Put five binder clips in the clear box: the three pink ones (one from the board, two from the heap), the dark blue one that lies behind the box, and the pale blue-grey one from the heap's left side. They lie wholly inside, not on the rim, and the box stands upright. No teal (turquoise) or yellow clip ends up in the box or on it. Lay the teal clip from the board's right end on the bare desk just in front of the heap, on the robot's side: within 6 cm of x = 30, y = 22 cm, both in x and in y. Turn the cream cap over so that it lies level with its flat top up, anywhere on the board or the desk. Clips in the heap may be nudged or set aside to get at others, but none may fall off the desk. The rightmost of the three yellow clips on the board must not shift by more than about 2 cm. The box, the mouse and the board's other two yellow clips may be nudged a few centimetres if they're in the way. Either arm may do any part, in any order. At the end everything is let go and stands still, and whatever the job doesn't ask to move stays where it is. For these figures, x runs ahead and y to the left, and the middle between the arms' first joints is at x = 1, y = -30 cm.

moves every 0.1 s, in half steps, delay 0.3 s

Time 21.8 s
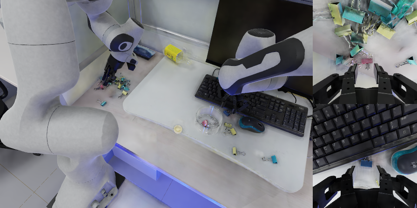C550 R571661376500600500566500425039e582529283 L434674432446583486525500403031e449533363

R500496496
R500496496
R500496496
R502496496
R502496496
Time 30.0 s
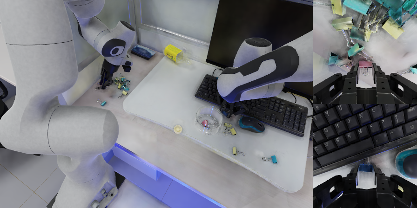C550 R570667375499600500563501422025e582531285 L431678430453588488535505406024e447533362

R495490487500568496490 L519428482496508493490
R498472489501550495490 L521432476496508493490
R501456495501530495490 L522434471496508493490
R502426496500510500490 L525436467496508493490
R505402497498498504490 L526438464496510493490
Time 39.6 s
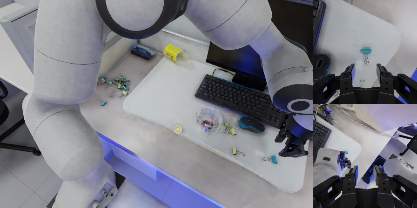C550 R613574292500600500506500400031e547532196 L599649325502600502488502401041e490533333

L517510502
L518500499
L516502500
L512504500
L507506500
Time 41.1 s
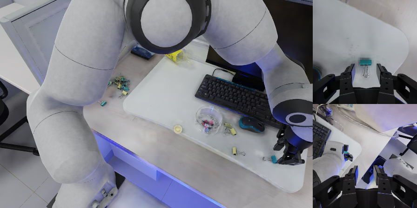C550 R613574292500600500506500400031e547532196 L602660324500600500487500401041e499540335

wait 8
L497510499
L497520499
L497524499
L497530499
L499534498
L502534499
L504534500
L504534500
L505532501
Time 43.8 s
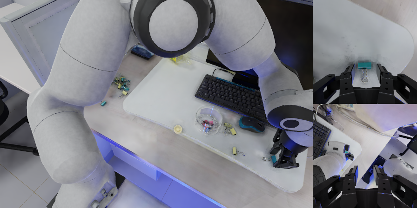C550 R613574292500600500506500400031e547532196 L602666324500600499486499401041e501543336

L501498502
hold
hold
hold
L500498500500498500460
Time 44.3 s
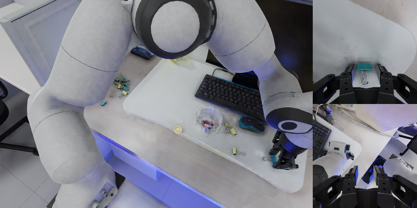C550 R613574292500600500506500400031e547532196 L602668324500600500487500401041e501543336

L500498500500498500460
L500498500500500500460
L500498500500500500473
L498498501500500500476
L498498501500500500476
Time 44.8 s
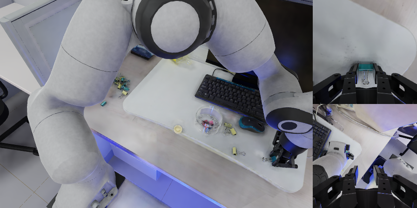C550 R613574292500600500506500400031e547532196 L602668324500600500488500401027e501543336

L498498501500500500476
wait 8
L498486501
L498474501
L498454501
L497438499
L488400500
L479370500498502504490
L439366522499504505490
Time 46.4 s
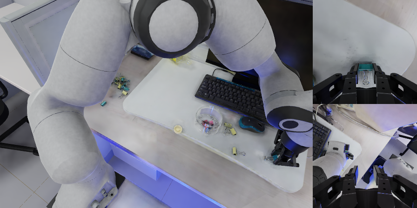C550 R613574292500600500506500400031e547532196 L603665324502600501488501401024e500541335

L400374542499506505490
L354418564499506505490
L322458575499506505490
L306488580499506505490
L305500578499506503490
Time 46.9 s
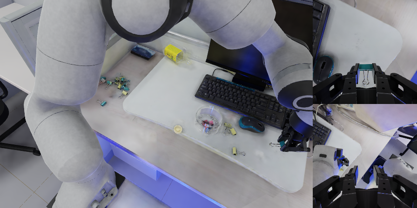C550 R613574292500600500506500400031e547532196 L598644328502600501489501401024e489532332

L310502575500506500490
L315498572502506499490
L318492573503506498490
L321490574503506498490
L325490573503506498490
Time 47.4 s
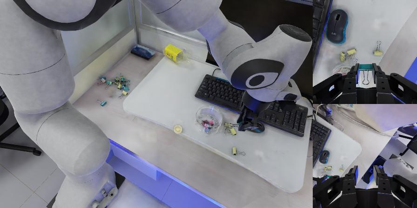C550 R613574292500600500506500400031e547532196 L570642343499600499488499401024e470519323

L327490572503506498490
L330494570503508498490
L331496568501508497490
L334500564500506496490
L334500561500506496490
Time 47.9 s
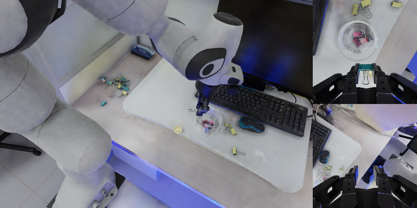C550 R613574292500600500506500400031e547532196 L533642361497600500486500401024e452515306

L334504557500506496490
L331506556501508497490
L329510555502508499490
L328512554503508501490
L327516549503508501490
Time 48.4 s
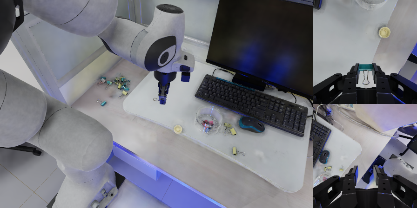C550 R613574292500600500506500400031e547532196 L502643375498600499486499401024e442516297

L329520544503510501490
L329528539502510499490
L329532536502508499490
L348566533500508500490
L366600529498508501490
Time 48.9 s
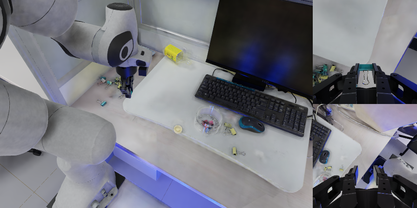C550 R613574292500600500506500400031e547532196 L468646386497600500484500401024e439517294

L413632521497508502490
L447654512492508502490
L474638508490508503490
L485616506489508504490
L490588510491508505490
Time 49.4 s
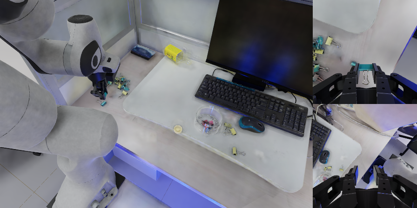C550 R613574292500600500506500400031e547532196 L443657391499600505484505401024e439515304

L493564516493508504490
L496554516497508502490
L497550515497508502490
L500540512497508502490
L500532512497506502490
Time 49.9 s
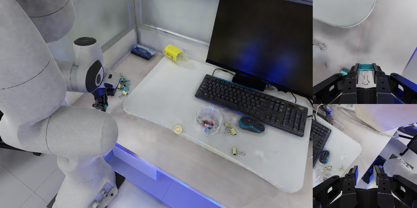C550 R613574292500600500506500400031e547532196 L441674390498600502483502401024e442517330

L502524511496506500490
L502518511496506500490
L502516511498506501490
L499516510
L498516508
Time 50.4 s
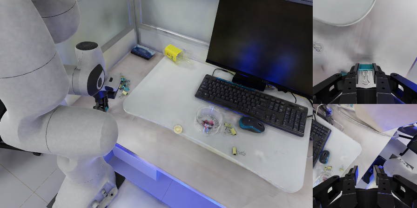C550 R613574292500600500506500400031e547532196 L441678391497600502482502402024e443519336

L499514505
L500508504
L501504502
hold
L502496499
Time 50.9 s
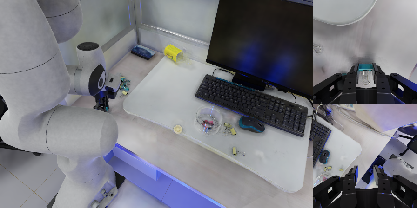C550 R613574292500600500506500400031e547532196 L440680392497600501480501402024e444520339

L502494499
L499494498
L499494498
L499494498
L499494498
L499494498
L499494498
L499494498
L499494498
L501494497
L501494497
L501496497
L501496495
L501498495
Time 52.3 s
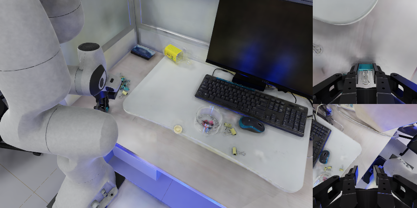C550 R613574292500600500506500400031e547532196 L440680392497600501480500402024e444520341

L501500495
hold
hold
hold
hold
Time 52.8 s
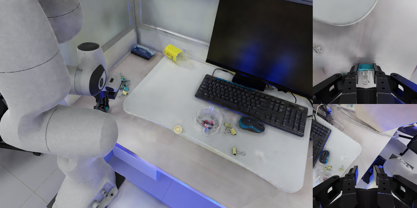C550 R613574292500600500506500400031e547532196 L441680392497600502480501402024e444520340

R484514512500498500515 L501500502498500501514
R467526524500496500515 L501500502498500501512
R437550543500492500514 L501500502498500501512
R409570562501490502500 L499500503500500500508
R385586576501488502500 L499474503
R375594579501488502500 L499450503
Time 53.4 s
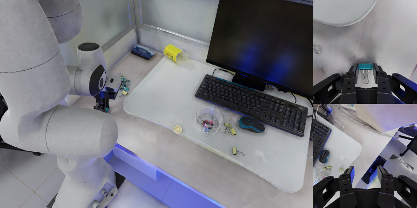C550 R612575294501600500508500400045e547532196 L441680392497600501480501402032e444519339

R373596580501488502500 L494412522505506513488
R374598582502488503500 L492380542512514528488
R376596581500490504500 L482400589520520542488
R377598583499490505500 L471428630526524552500
R377598583499490505500 L466472656525524555500
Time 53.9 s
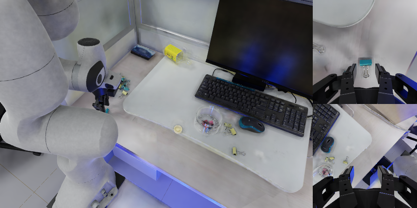C550 R592591308502600501518500402046e550531196 L441674392494600500476499403031e443518333

R376598586497488506500 L468510669520526555500
R374598587497488506500 L468554660516524551500
R372598586497490506500 L468588648511524547500
R370596587495490507500 L473610608504516530500
R365590590495490507500 L478616578499508514500
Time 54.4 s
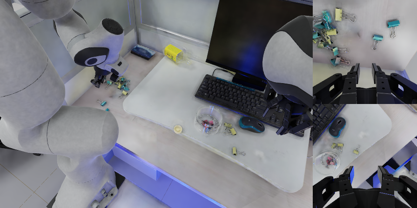C550 R570609323503600502527501404046e554525205 L434657415461590522459505409024e443516327

R362586594494490510500 L489592545
R361584595494488510500 L494564526
R363580598495488507500 L502540515
R364578600494488506500 L506528510
R370586599494490506500 L507524505
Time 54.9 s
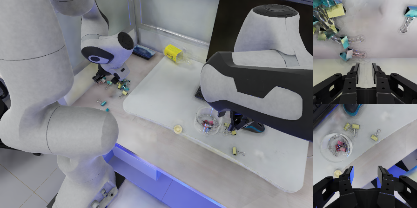C550 R550625335503600503535502406046e558518223 L428668430448580529451500413024e446524349

R375596595493490508500 L508526502
R403610577494492510500 L508526502
R429622557493494511500 L508526502
R458612536493498508500 L505520504
R478594522494500506500 L502512503
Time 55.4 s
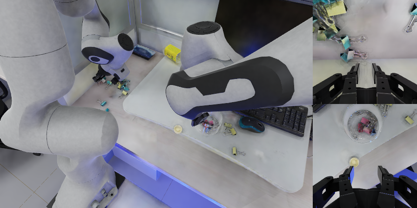C550 R525642351504600503546501411046e568518258 L427670432448580530451500413024e446525351

R489554518 L502504503
R494520517
R497498518 L500494500
R498490520 L499494498
R501492513 L499494498
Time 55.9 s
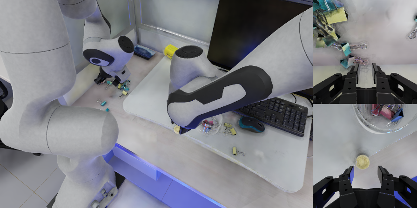C550 R518661354500600499549499413046e574527280 L428673432449581529451500413024e446527354

R503498505 L501494497
R506502499 L501494497
R505504497 L501494497
R502502496 L499494498
L498494497
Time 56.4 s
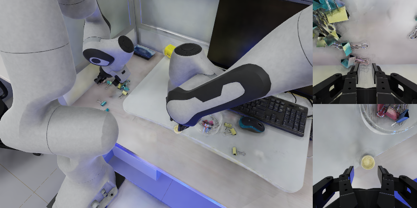C550 R517660357499600501548501412046e574527281 L428673433449581529451500413024e446527355

L498494497
L499494498
L501494497
L501494497
L500496496
L500498496
L499500494
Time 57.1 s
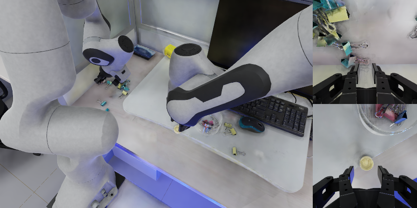C550 R518660357500600500548500412046e574527281 L428673433449581529451500413024e446527354

L499500494
L500500496
hold
hold
hold
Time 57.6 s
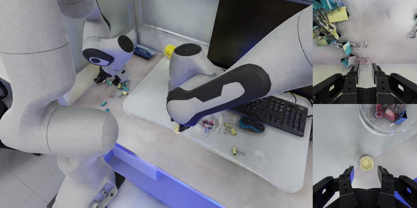C550 R518660357500600500548500412046e574527281 L428673433449581529451500413024e446527354

hold
L487504510501500502477
L475510517502500503477
L468518521502500503477
L466528525502498503491
L476534523
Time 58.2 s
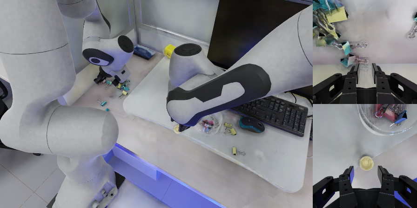C550 R518660357500600500548500412046e574527281 L428673432449581529450500413017e446527354

L487542521
L495546519
L499548519
L499548519
L499548519
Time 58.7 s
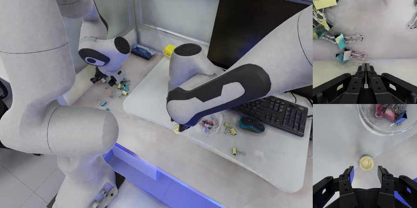C550 R518660357500600500548500412046e574527281 L424673433448580530449500414001e445527355

L499542519
L501536518
L499532503
L496530489
L493528472
